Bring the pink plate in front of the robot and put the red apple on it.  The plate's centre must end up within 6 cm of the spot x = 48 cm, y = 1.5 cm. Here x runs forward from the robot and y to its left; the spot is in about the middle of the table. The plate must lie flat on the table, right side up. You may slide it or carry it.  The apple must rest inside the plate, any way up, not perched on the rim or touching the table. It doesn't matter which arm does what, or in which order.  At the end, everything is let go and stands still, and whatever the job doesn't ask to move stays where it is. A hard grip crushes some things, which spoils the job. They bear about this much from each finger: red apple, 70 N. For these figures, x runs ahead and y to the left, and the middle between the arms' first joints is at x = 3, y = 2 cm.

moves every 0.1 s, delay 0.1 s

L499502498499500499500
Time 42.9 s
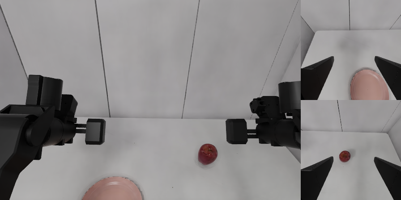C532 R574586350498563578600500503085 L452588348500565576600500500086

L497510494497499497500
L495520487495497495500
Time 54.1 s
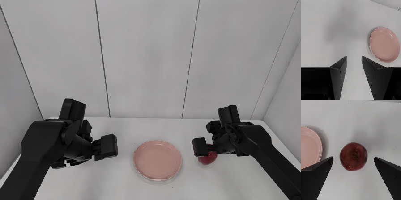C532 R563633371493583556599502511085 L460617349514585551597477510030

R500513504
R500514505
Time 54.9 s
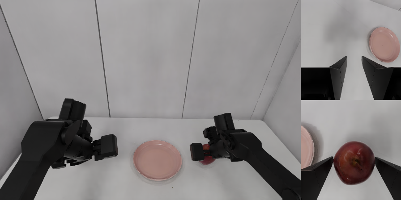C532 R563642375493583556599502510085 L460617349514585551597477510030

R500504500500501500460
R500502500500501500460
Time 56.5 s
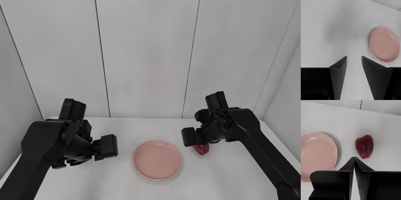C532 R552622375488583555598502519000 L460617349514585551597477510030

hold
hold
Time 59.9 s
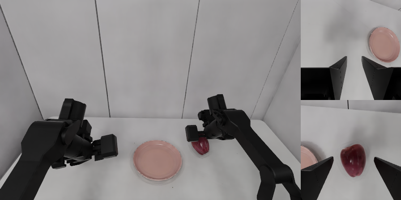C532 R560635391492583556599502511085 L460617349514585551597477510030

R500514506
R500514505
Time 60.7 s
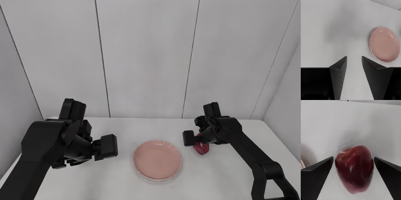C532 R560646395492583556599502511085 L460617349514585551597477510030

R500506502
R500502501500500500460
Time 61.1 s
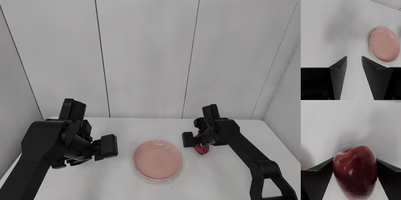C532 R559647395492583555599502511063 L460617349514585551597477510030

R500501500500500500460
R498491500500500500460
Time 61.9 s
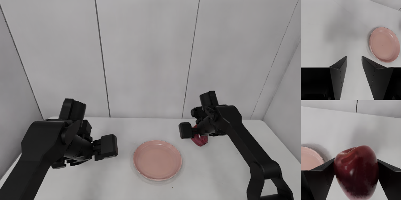C532 R551629392488583555598502518063 L460617349514585551597477510030

R494492498
R502500501
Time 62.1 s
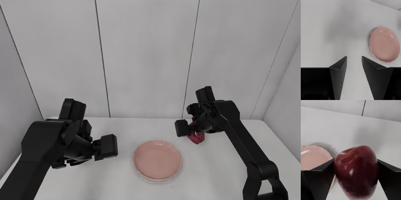C532 R549627392487583554598502519063 L460617349514585551597477510030

hold
hold
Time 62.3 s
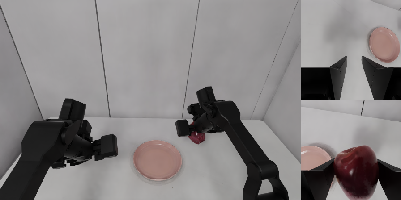C532 R549627392488583554598502519063 L460617349514585551597477510030

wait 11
R488503498500498500490
R459510490500491500490
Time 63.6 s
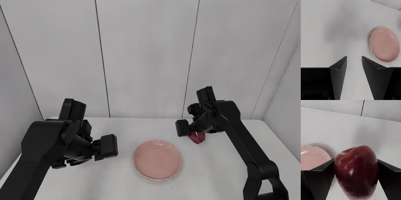C532 R548627391487583554598502520063 L460617349514585551597477510030

R428519477500483500490
R414525466500479500490
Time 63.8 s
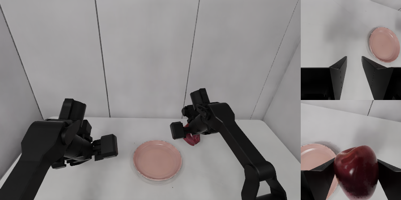C532 R535630387482583553595501530063 L460617349514585551597477510030

R422524461499481500490
R449517470500487500490
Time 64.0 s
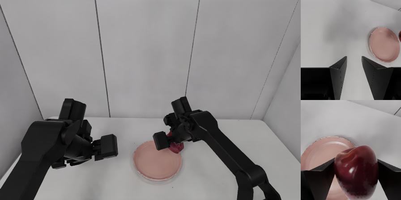C532 R518635379474583549590502544063 L460617349514585551597477510030

R481507487500495500490
R498502498
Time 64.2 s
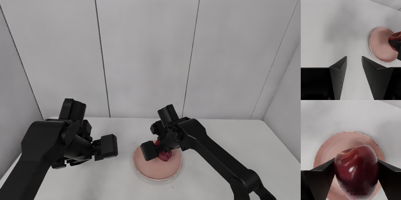C532 R512637375471583548587502549063 L460617349514585551597477510030

R502499501
hold
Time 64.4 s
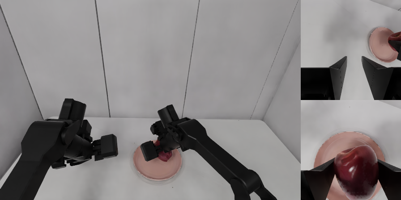C532 R513637376472583548588502548063 L460617349514585551597477510030

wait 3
R500507500
R499513500
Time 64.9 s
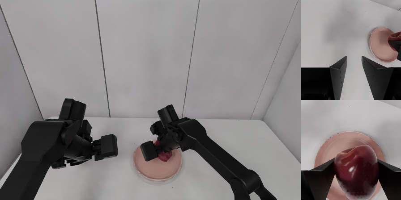C532 R513638376472583548588502548063 L460617349514585551597477510030

R499516500
R499512500
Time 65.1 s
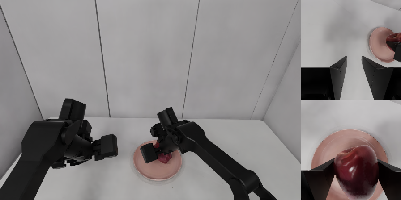C532 R513641376472583548588502548063 L460617349514585551597477510030

R499510500
R499509500
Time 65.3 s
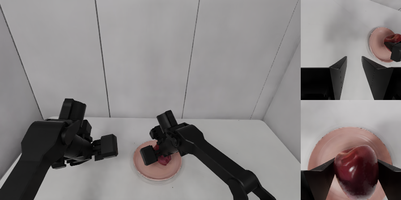C532 R512643376472583548588502548063 L460617349514585551597477510030

R500507500
R501505500
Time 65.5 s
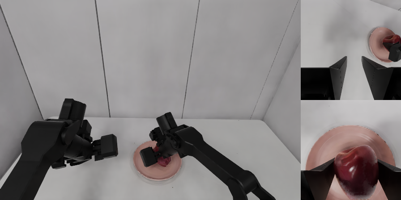C532 R512645375472583548588502548063 L460617349514585551597477510030

R500501500500501500524
R500500500501501500524
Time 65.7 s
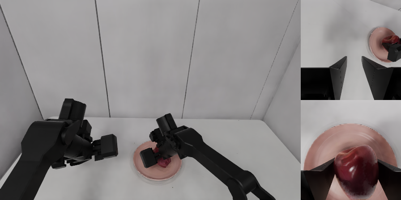C532 R512646375472583548588502548063 L460617349514585551597477510030

R501493498501501500523
R503488496
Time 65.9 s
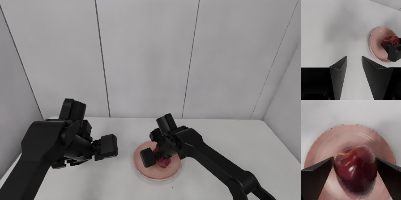C532 R512645375472583549588502548088 L460617349514585551597477510030

R506471490
R509458484
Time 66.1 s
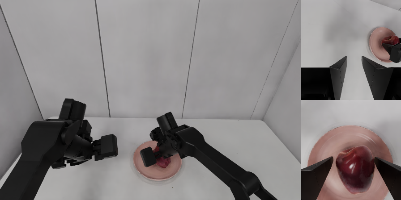C532 R513640374472583549588501547086 L460617349514585551597477510030

R513451475
R516453470
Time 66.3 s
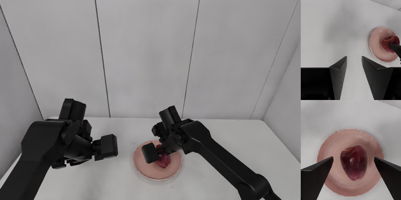C532 R516630369472582549588501547086 L460617349514585551597477510030

R520460463
R523465459
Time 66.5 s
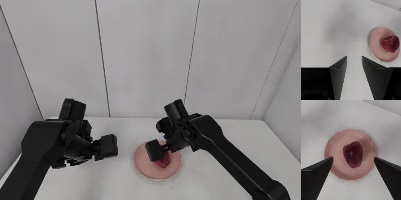C532 R519621363472582549588501547086 L460617349514585551597477510030

R514482474
R505495492
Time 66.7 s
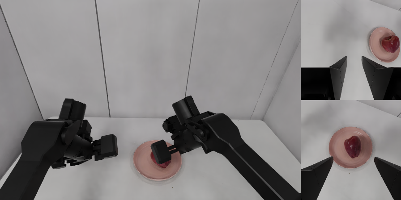C532 R523615356472582550588501547086 L460617349514585551597477510030

R500502501
hold
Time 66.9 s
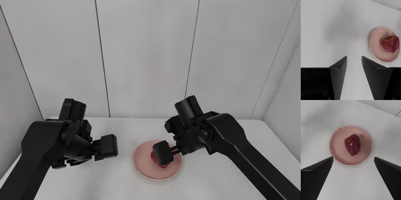C532 R523616356472582549588501547086 L460617349514585551597477510030

hold
hold
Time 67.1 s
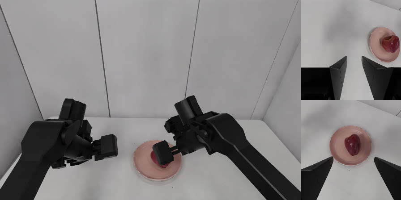C532 R523616356472582549588501547086 L460617349514585551597477510030

hold
hold
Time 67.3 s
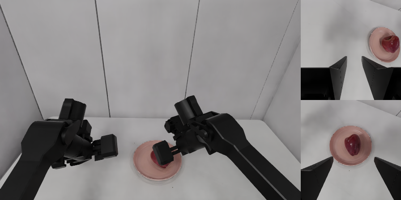C532 R523616356472582549588501547086 L460617349514585551597477510030

hold
hold
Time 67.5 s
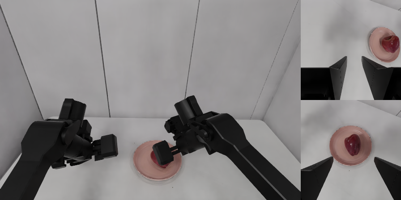C532 R523616356472582549588501547086 L460617349514585551597477510030

hold
hold
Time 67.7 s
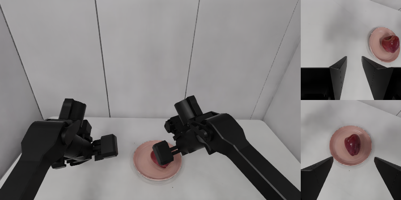C532 R523616356472582549588501547086 L460617349514585551597477510030

hold
hold
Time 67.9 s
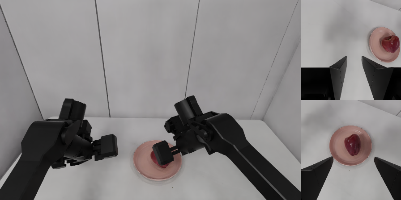C532 R523616356472582549588501547086 L460617349514585551597477510030

hold
hold
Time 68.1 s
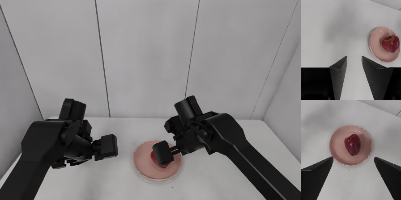C532 R523616356472582549588501547086 L460617349514585551597477510030

done
